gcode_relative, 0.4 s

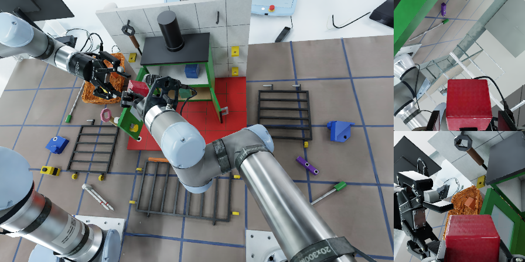R 477 79 403, 66 62 -43, 24 -71 -66, 50. L 503 127 406, -37 -90 -21, 62 -41 67, 62. Camera 160 -198 895, 37 18 -91, 7 -98 -16

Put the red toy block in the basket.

T1 G91 G1 X0.0 Y0.0 Z0.0 A0.0 B0.0 C0.0 S9.8
T2 G91 G1 X-6.8 Y-16.4 Z-4.0 A0.0 B0.0 C0.0 S61.8
